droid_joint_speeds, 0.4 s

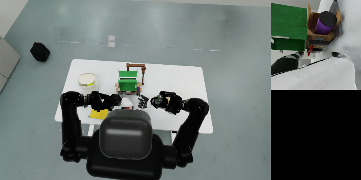R joints 87 -25 -24 89 77 -21 -5, 430 -38 24, 64 76 -15, 0 -19 -98, 62, tips -26 124 205, -30 196 211, -39 127 163, -60 130 156, -82 134 150. L joints -81 20 17 -89 75 -16 15, 319 40 -17, -46 -3 -89, 62 -72 -30, 85, tips 27 95 188, 24 210 191, 37 127 148, 58 132 141, 79 136 135. Camera -81 -48 1099, 47 2 -88, 4 -100 -1

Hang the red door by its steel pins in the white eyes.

[0.00, 0.00, 0.00, 0.00, 0.00, 0.00, 0.00, 0.29, 0.000, 0.000, 0.000, 0.000, 0.000, 0.000, 0.000, 0.000, 0.000, 0.000, 0.000, 0.000, 0.000, 0.000, 0.000, 0.01, 0.02, 0.00, -0.08, 0.00, 0.02, 0.06, 0.03, 0.000, 0.000, 0.000, 0.000, 0.000, 0.000, 0.000, 0.000, 0.000, 0.000, 0.000, 0.000, 0.000, 0.000, 0.000]
